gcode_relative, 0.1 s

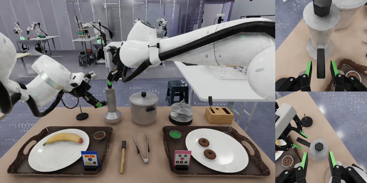R 625 131 268, 32 56 -77, 87 -49 1, 51. L 600 221 147, 34 -54 -77, -84 -54 0, 45. Camera -102 -24 555, 90 3 -43, 3 -100 -2

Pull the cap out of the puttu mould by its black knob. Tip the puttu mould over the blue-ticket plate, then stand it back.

T1 G91 G1 X2.4 Y2.8 Z-4.3
T2 G91 G1 X0.9 Y-1.3 Z-1.8 A0.0 B0.0 C0.0 S44.9
